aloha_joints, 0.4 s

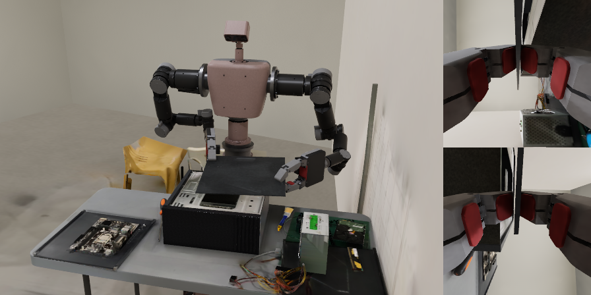R joints -115 87 11 -102 -109 59 -7, 340 -44 187, 95 30 -3, 3 1 100, 8. L joints -57 -78 88 -101 56 -42 28, 470 261 184, 77 -63 -4, -3 3 -100, 8. Camera 2072 432 912, -91 -23 -34, -24 97 0
[-0.996, -1.353, 1.543, -1.768, 0.981, -0.729, 0.496, 0.07, -2.003, 1.518, 0.194, -1.782, -1.903, 1.030, -0.124, 0.07]

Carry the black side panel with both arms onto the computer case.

[-1.010, -1.370, 1.537, -1.717, 0.966, -0.756, 0.534, 0.07, -1.985, 1.516, 0.203, -1.750, -1.901, 1.026, -0.088, 0.07]
